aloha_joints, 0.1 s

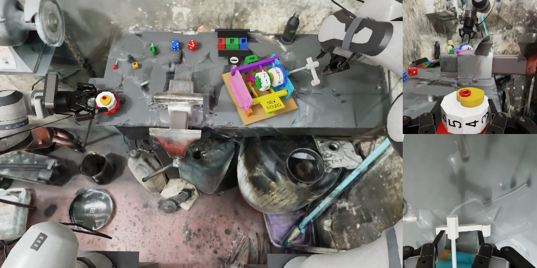R joints -17 30 7 -105 5 144 54, 685 -417 126, 19 7 -98, -92 -33 -20, 47. L joints 70 72 -46 -99 -28 109 134, 558 332 62, 11 -99 -10, -99 -11 0, 63. Camera 72 -2 922, 39 0 -92, 2 -100 1
[1.230, 1.248, -0.803, -1.727, -0.482, 1.895, 2.347, 0.71, -0.292, 0.517, 0.116, -1.830, 0.085, 2.514, 0.947, 0.53]

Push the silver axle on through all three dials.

[1.230, 1.248, -0.803, -1.727, -0.482, 1.895, 2.347, 0.25, -0.265, 0.581, 0.095, -1.733, 0.050, 2.452, 0.974, 0.48]
